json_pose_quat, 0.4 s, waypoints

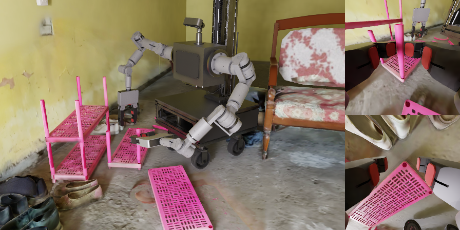R 222 -658 96, 5 -5 -100, -99 -11 -4, 106. L 423 -61 238, 0 -96 -27, -100 2 -9, 3. Camera 1239 1547 1042, -52 -78 -34, -83 56 0
{"right": {"position": [0.222, -0.658, 0.096], "rotation": [0.001, 0.745, -0.666, 0.034], "gripper": 0.106}, "left": {"position": [0.423, -0.061, 0.238], "rotation": [0.408, 0.538, -0.587, 0.447], "gripper": 0.003}}

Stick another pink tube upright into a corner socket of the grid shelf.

{"right": {"rotation": [0.001, 0.745, -0.667, 0.034]}, "left": {"position": [0.423, -0.061, 0.234], "rotation": [0.409, 0.538, -0.586, 0.447], "gripper": 0.000}}
